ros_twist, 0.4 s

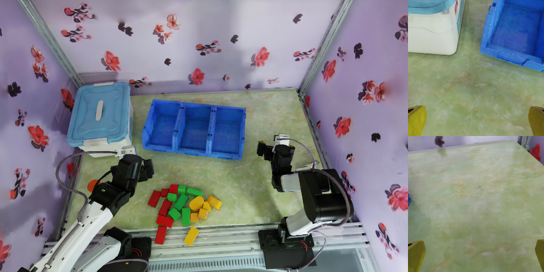R 377 -331 76, 89 -19 -42, -22 -98 -1, 93. L 268 249 177, 75 10 -66, 14 -99 1, 85. Camera -105 -3 953, 53 -2 -85, -6 -100 -2

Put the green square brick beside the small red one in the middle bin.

right_twist: {linear: {x: 0.000, y: 0.000, z: 0.000}, angular: {x: 0.00, y: 0.00, z: 0.00}}
right_gripper: {position: 0.093}
left_twist: {linear: {x: -0.188, y: -0.197, z: -0.163}, angular: {x: 0.02, y: 0.68, z: -0.71}}
left_gripper: {position: 0.046}
